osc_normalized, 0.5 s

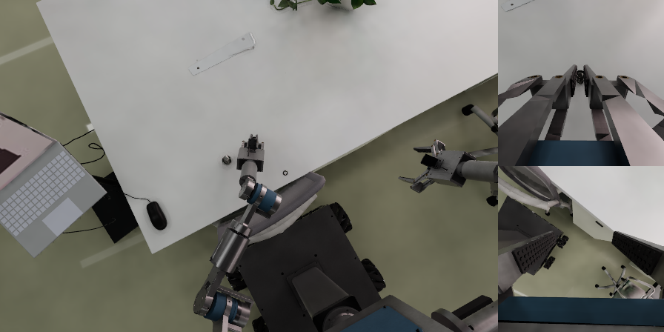R 347 -414 231, 25 3 -97, 57 -81 12, 93. L 674 -45 82, 49 -32 -81, -54 -84 1, 11. Camera 440 86 1205, 13 -6 -99, -46 -89 -1

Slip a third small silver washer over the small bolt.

[0.000, 0.000, 0.000, 0.000, 0.000, 0.000, -1.00, 0.003, -0.007, -0.049, 0.000, 0.000, 0.001, 0.86]
